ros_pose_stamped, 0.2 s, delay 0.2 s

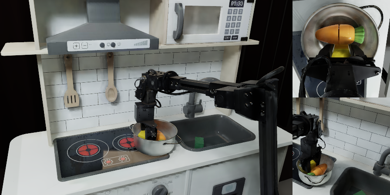R 341 69 39, -1 1 -100, -99 16 1, 39. Camera -194 333 385, 84 -40 -37, -42 -91 3
pose: {position: {x: 0.3408, y: 0.0691, z: 0.0388}, orientation: {x: -0.647, y: 0.762, z: 0.006, w: 0.001}}
gripper: {position: 0.0392}

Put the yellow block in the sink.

pose: {position: {x: 0.3401, y: 0.0717, z: 0.0908}, orientation: {x: -0.651, y: 0.759, z: 0.007, w: -0.001}}
gripper: {position: 0.0000}
